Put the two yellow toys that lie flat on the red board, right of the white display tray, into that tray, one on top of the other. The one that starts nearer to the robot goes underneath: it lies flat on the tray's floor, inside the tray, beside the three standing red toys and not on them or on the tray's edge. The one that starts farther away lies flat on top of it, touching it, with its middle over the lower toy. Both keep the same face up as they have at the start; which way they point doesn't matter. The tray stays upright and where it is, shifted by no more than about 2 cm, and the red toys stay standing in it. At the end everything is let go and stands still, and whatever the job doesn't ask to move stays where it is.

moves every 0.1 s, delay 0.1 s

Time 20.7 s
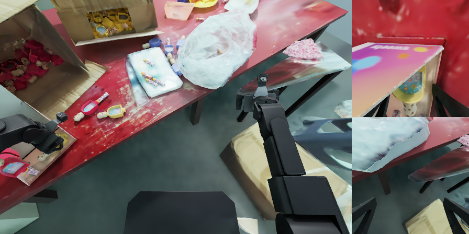C559 R578626352511553584599484497099e583604235 L380647306486599509583517446061e377557237

hold
L504491499
L505480498
L509471495
L508467491
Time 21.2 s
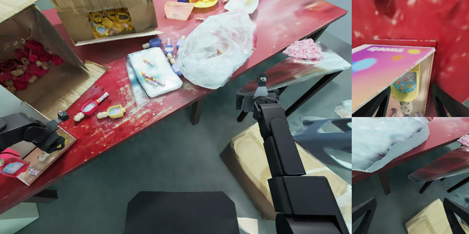C559 R578626352511553584599484497099e583604235 L383644305487599507583515446061e377557236

L516476486
L527486484
L533492480
L534492492500506499506
L536492506500510499506
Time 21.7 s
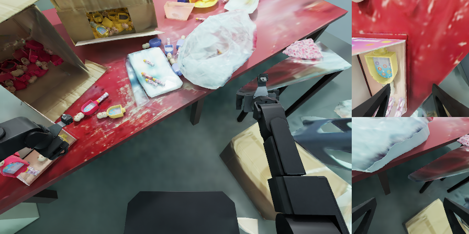C559 R578626352511553584599484497099e583604235 L395638297486599506582515445063e375555232

L536494514501510499500e509517509
L535498521500511497500
L527500528499513497500
L518498536499512498500
L507500524499506500500
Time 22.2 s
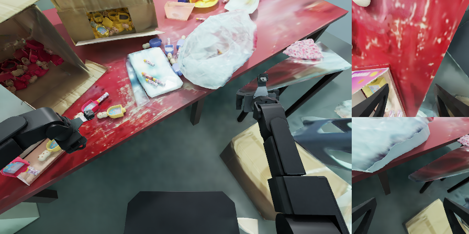C559 R578626352511553584599484497099e583604235 L411637308492599508569511428066e380562239

L508503522498506500506
L512504524497510500506
L517502535498511499500
L510500525499507499500
L506502522499506500500
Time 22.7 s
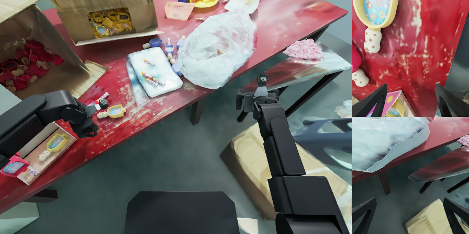C559 R579626352511553584599484497099e583604235 L419637322496600506557508418071e386565254

L509504524497510500500e512496531
L517503533497511499500e519496541
L510499526499507499500
L506502520499505500505
L505505516497507501500
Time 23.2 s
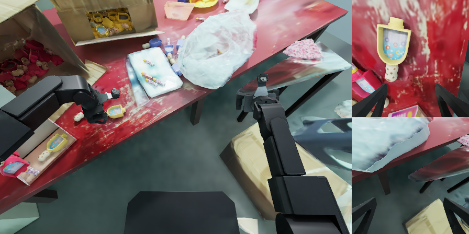C559 R579626352511553584599484497099e583604235 L425638333498600503543504410073e393565268

L510503521498507500500
L509499521499505499500
L503501514499504500500
L498503507
L500501505499502500500
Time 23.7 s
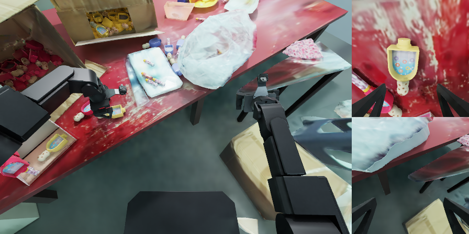C559 R578626353511553584599484497099e583604235 L429639341499600502534502406075e400564277

L502501506
L503500508499502500500
L503500507499503500500
L501500507
L501500506499502500500
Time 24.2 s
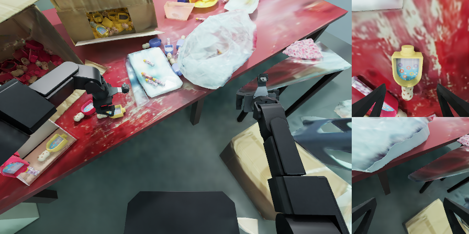C559 R578626353511553584599484497099e583604235 L431639344500600500530500405075e402563281

L500500504
L499500503
L497500500
L498500499
hold
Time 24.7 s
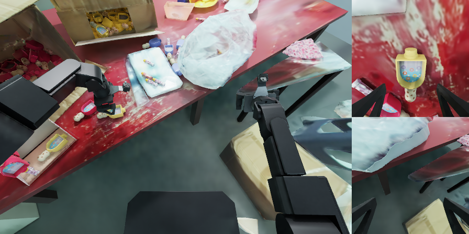C559 R578626353511553584599484497099e583604235 L432640345501600500528500404075e404562283

hold
L497509497500501501505
L496518494501501501505
L498522492
L500524492
L500523494
L500519496
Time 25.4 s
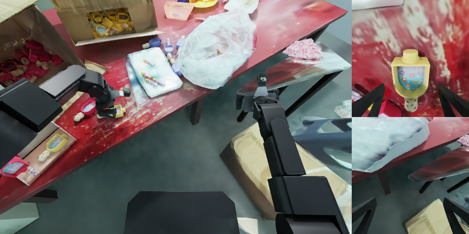C559 R578626353511553584599484497099e583604235 L431647345500600502527502404079e406563283

L499509500
L500499505
L501497505499500500465
L501496505500500500465
L500499501500500500477
